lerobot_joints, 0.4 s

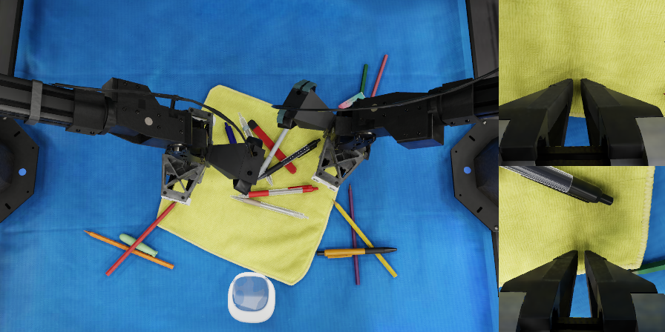R joints -6 8 38 0 45 23, 30 -165 15, -1 -2 -100, 87 -49 0, 4. L joints 2 17 22 -1 51 17, 11 94 21, -1 1 -100, -97 26 2, 5. Camera -162 4 791, 22 -1 -98, 1 -100 2
{"right_j1.pos": -5.7, "right_j2.pos": 7.6, "right_j3.pos": 38.2, "right_j4.pos": 0.3, "right_j5.pos": 44.8, "right_j6.pos": 23.4, "right_grip.pos": 5, "left_j1.pos": 1.9, "left_j2.pos": 17.2, "left_j3.pos": 22.0, "left_j4.pos": -0.9, "left_j5.pos": 51.3, "left_j6.pos": 17.5, "left_grip.pos": 7}

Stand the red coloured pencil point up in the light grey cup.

{"right_j1.pos": -5.9, "right_j2.pos": 7.0, "right_j3.pos": 38.0, "right_j4.pos": 0.2, "right_j5.pos": 45.0, "right_j6.pos": 23.8, "right_grip.pos": 5, "left_j1.pos": 1.9, "left_j2.pos": 17.6, "left_j3.pos": 22.1, "left_j4.pos": -0.8, "left_j5.pos": 50.9, "left_j6.pos": 17.2, "left_grip.pos": 6}
